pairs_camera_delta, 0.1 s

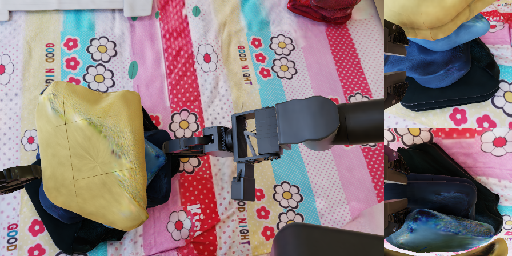R -45 56 803, -78 19 59, -62 -18 -76, 24. L -344 106 719, 42 3 91, -83 42 37, 25. Camera 899, 17 -35 -92

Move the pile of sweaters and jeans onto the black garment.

R: position x=+27 y=-9 z=-23 rotation rx=+0.1 ry=+0.2 rz=+0.1 grip=+1 | L: position x=-14 y=-4 z=-34 rotation rx=+0.3 ry=-0.4 rz=+0.0 grip=+1
